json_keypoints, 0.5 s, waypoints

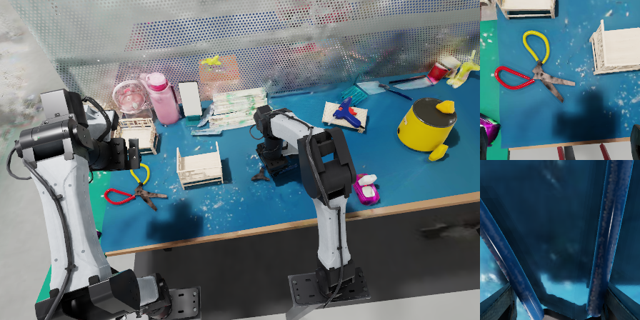R 389 -129 22, 1 1 -100, -96 -29 -1, 59. L 280 272 304, 48 -2 -87, -2 -100 1, 98. Camera -127 9 847, 56 -4 -83, -10 -99 -2
{"right": {"points": [388.3, -130.1, 142.0, 427.3, -117.3, 22.5, 351.2, -140.3, 21.6]}, "left": {"points": [221.5, 274.4, 409.4, 278.5, 213.2, 305.1, 280.6, 331.3, 303.8]}}

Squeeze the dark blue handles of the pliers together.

{"right": {"points": [384.7, -126.8, 134.6, 428.2, -114.7, 14.1, 339.4, -140.2, 15.0]}, "left": {"points": [221.4, 274.4, 409.4, 278.5, 213.1, 305.1, 280.5, 331.3, 303.8]}}
